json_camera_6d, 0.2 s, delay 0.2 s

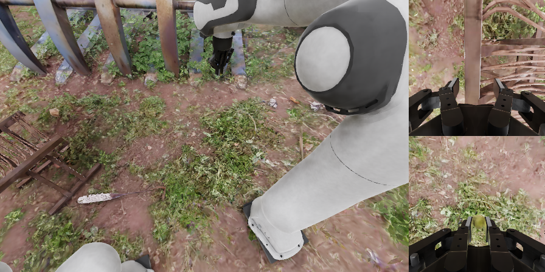R 68 -291 738, 0 55 83, 74 -56 37, 18. L -821 -9 615, 2 55 83, 87 40 -29, 52. Camera 802, 0 -55 -83
{"right": {"position": [0.068, -0.291, 0.738], "rotation": [-0.676, -0.613, 0.409, 0.737, -0.564, 0.373], "gripper": 0.018}, "left": {"position": [-0.821, -0.009, 0.615], "rotation": [0.493, -0.729, 0.474, 0.870, 0.402, -0.286], "gripper": 0.052}}

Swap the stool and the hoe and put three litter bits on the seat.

{"right": {"position": [0.068, -0.291, 0.738], "rotation": [-0.676, -0.613, 0.409, 0.737, -0.564, 0.373], "gripper": 0.000}, "left": {"position": [-0.826, -0.010, 0.623], "rotation": [0.494, -0.727, 0.477, 0.869, 0.411, -0.275], "gripper": 0.010}}
